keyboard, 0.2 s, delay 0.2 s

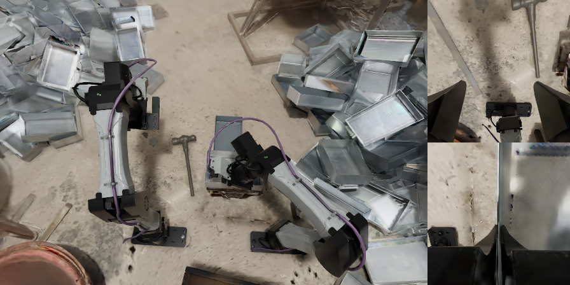R 70 765 291, -49 87 2, 7 1 100, 3. L -235 611 436, 2 88 48, 100 0 -4, 87. Camera 919, 0 85 53, 100 0 0

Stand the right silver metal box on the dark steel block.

R> z32
